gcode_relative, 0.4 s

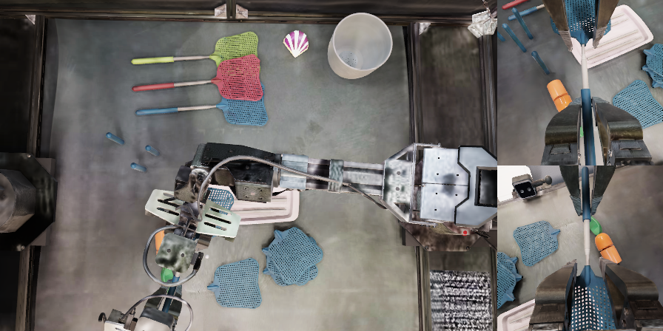R -74 74 154, -58 18 -80, 31 95 0, 25. L -153 100 144, 68 -25 -69, -34 -94 1, 11. Camera 0 -9 854, 10 -4 -99, 1 -100 4

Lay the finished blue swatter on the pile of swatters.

T1 G91 G1 X7.9 Y-7.3 Z21.6 A-0.2 B-0.3 C-1.4 S25.5
T2 G91 G1 X1.9 Y-0.5 Z-0.1 A0.0 B-0.1 C0.2 S0.0
